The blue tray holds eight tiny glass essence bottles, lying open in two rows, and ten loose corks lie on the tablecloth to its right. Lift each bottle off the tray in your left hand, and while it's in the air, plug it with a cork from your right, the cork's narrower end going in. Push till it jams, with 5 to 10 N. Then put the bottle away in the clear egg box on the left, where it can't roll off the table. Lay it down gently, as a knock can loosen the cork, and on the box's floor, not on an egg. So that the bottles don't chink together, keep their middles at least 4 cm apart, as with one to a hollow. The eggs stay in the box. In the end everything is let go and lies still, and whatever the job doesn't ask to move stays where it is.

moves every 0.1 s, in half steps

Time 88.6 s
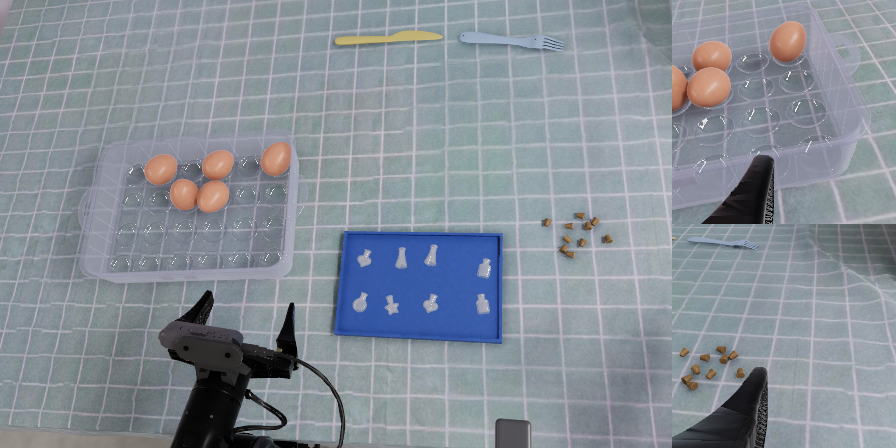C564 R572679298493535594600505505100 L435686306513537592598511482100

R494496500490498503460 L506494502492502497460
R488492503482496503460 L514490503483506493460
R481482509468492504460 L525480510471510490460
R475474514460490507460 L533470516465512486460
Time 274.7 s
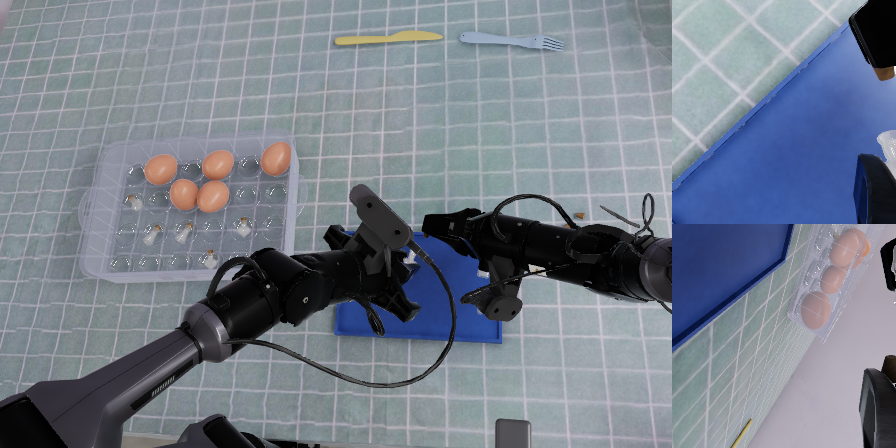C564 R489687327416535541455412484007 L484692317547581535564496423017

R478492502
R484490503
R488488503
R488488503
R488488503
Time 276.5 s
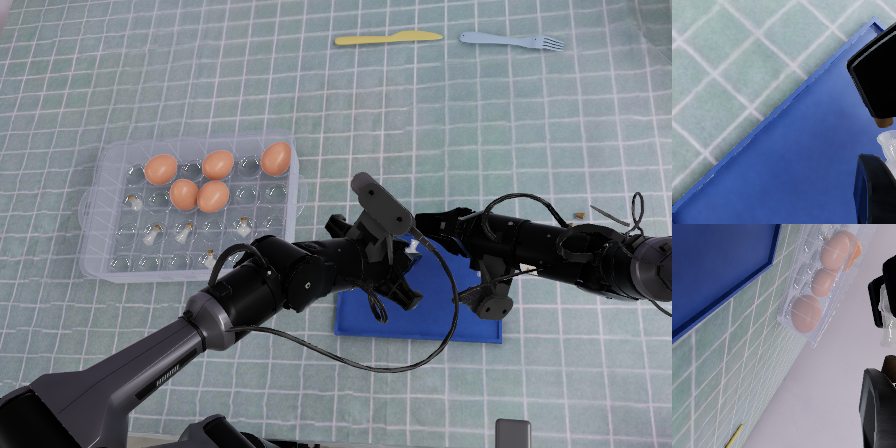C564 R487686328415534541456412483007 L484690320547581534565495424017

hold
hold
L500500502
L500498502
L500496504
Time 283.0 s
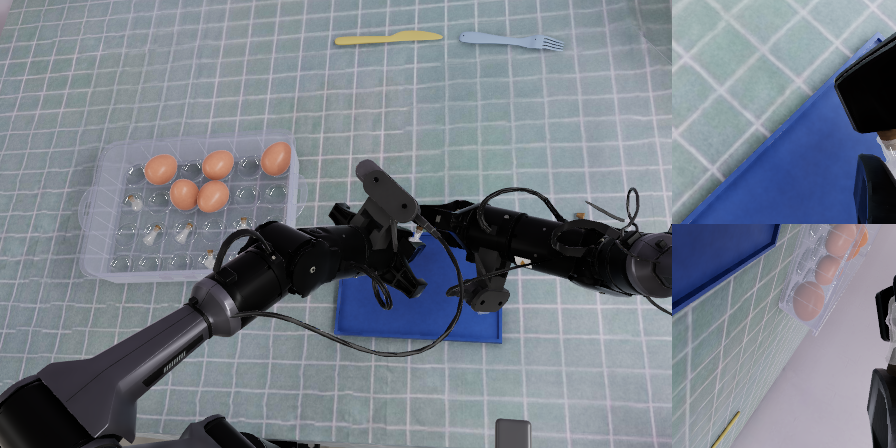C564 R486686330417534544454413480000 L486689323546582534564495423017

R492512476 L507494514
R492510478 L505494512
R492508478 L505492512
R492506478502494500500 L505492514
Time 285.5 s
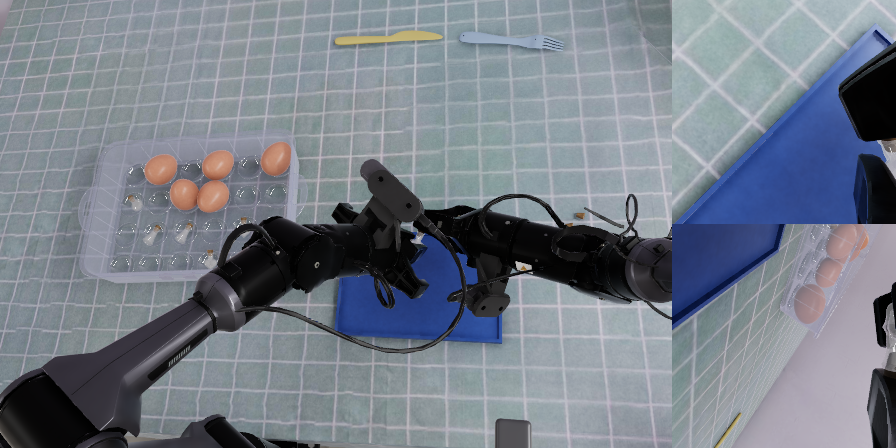C564 R487687329416534543455413480000 L486690322545583531563495423017

R545472515498500498500 L439502518503494510500
R551472516 L435502519503494510500
R560488522493514492513 L429506517497498514500
R569498537489528489513 L424514509489500519500
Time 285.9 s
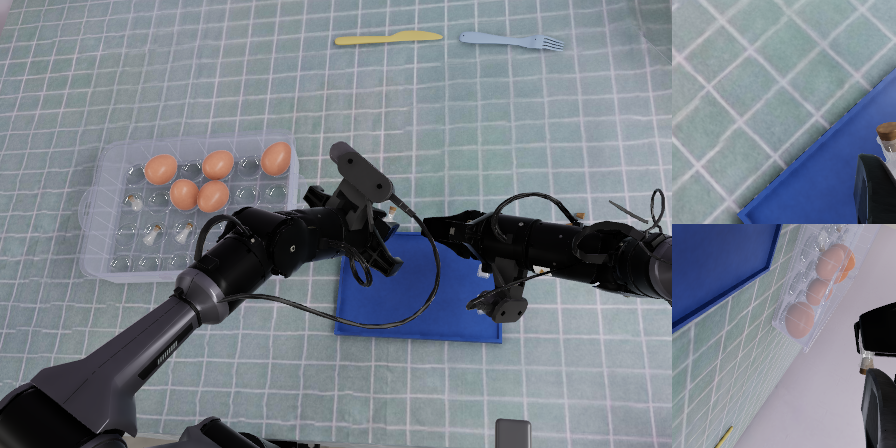C564 R490685325415536538454414479009 L476688331541583539568501427017

R575502545485538485508 L416520506486500523500
R563500544489534489500 L439524488483502517500
R559502546487534489500 L439528486479504517500
R559506546485536489500 L431532491475504520500
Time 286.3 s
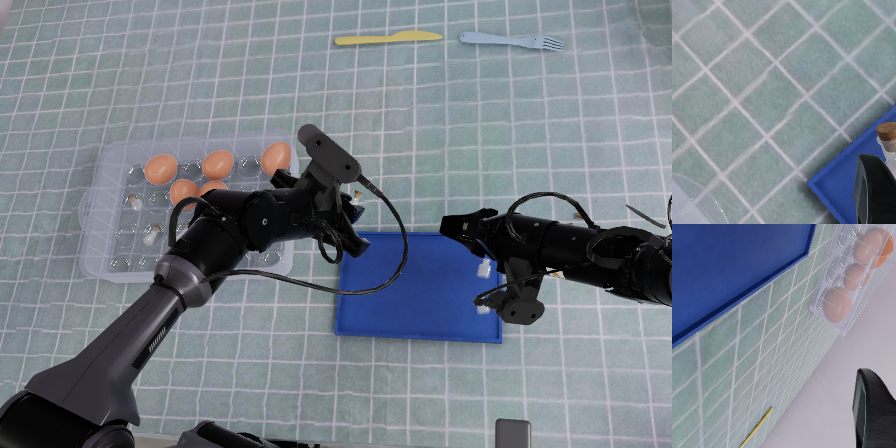C564 R496686326422545543446417489013 L466687336534585540570505429017

R563508546483540487500 L420532498473502520500
R553504542487534491500 L445530484477504516500
R551504541487534493500 L447530484475504514500
R553506538485536491500 L439530488473506514500
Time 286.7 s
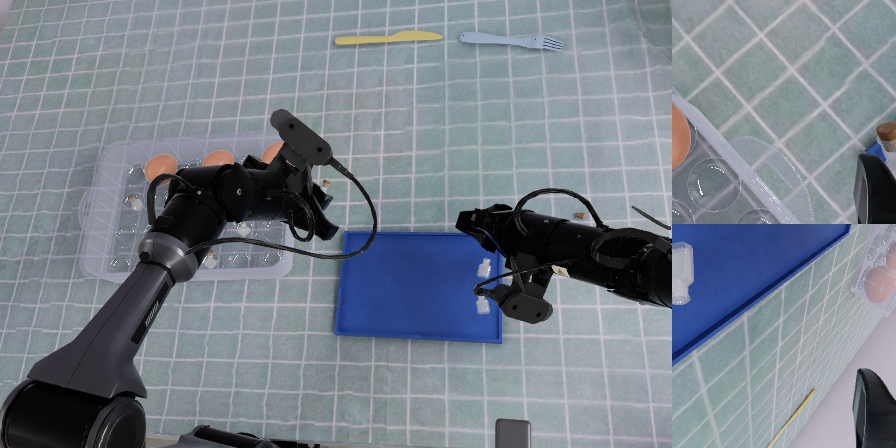C564 R501689328431553548440420501013 L455687342527589536571507430017

R557508538481540489500 L423530495471504514500
R549504537485534493500 L447528484475506510500
R549502537486534495500 L451528481472506508500
R549498539486534495500 L445528486472508508500
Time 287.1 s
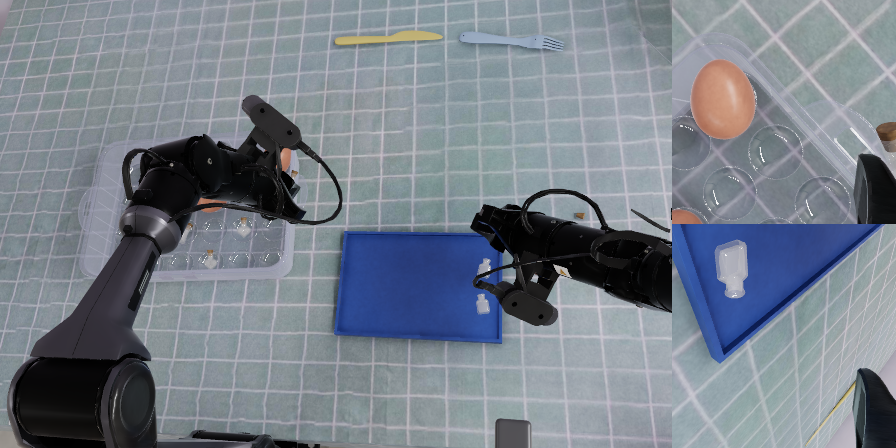C564 R506693328440562551435425515013 L444688347521592532571508430017

R553500540483538493500 L433528493470508508500
R543494539488532495500 L455524481472508504500
R547496539484538495500 L461530483472508502500
R555500540479544493500 L457536485472510502500
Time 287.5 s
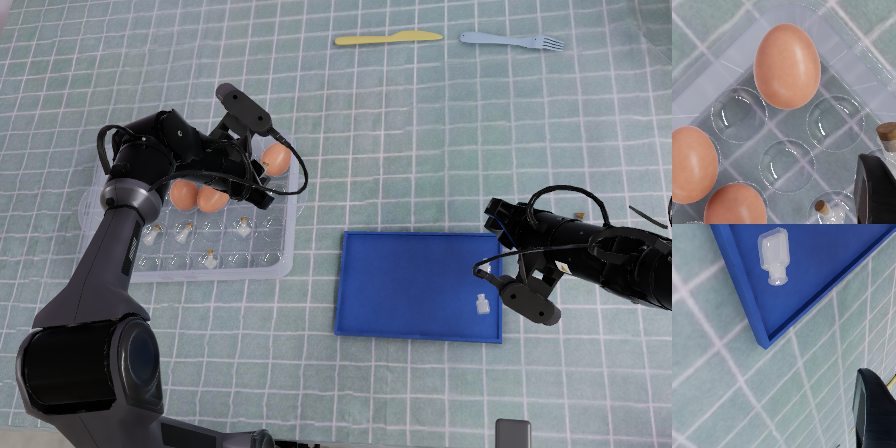C564 R511696330450570551434431529013 L433690352518595527571507429017

R563504540473550490500 L463542487474510502500
R567508537471552490500 L477544482476508500500
R567510535469554490500 L498546474478508498500
R566512531467554490500 L510548469480506497500
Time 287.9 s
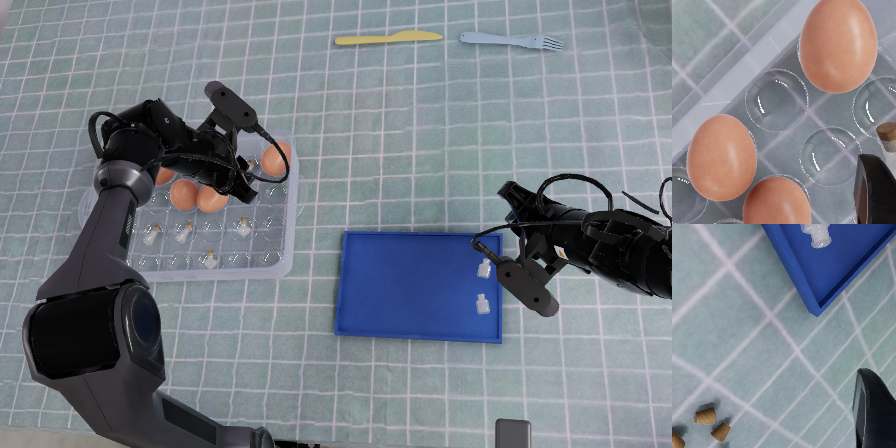C564 R517698332466580549437442552013 L428694355517596523569505428017

R566516529467554490500 L516546467482506497500
R566518527465554492500 L518546469484504497500
R568516527465554492500 L522548466484506495500
R566516527466554494500 L524550464482506495500
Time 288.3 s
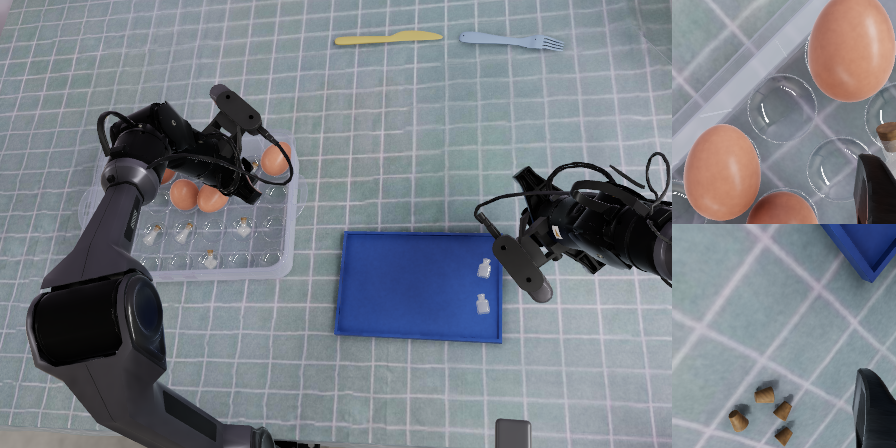C564 R524703333482590540447457573013 L428698356516596523569505428017

R564514524466554494500 L525548462482506495500
R564514522466554494500 L525546462484506497500
R562514520464554497500 L525546462484506497500
R561512518464554497500 L525546462484504497500
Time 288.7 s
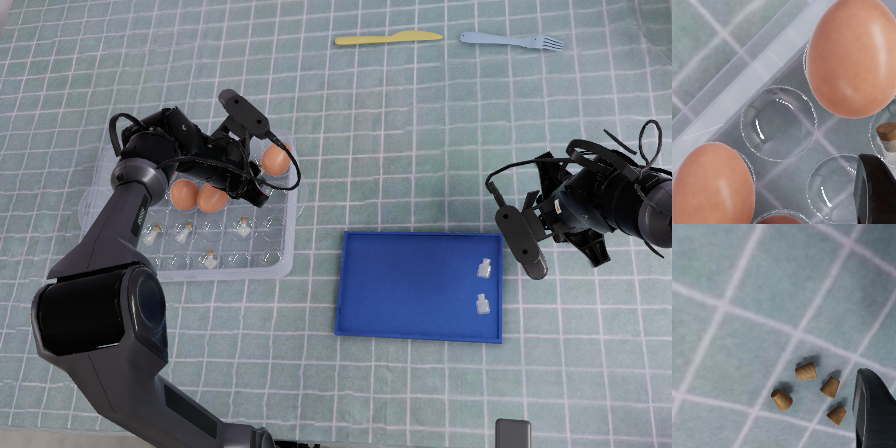C564 R531707335494596526463473589013 L429702357517596523569505428017

R559512516464554499500 L523542462482504497500
R555508514468550498500 L521538460482504495500
R545502513474540500500 L519532459482504495500
R539500511478536502500 L519530459484504495500
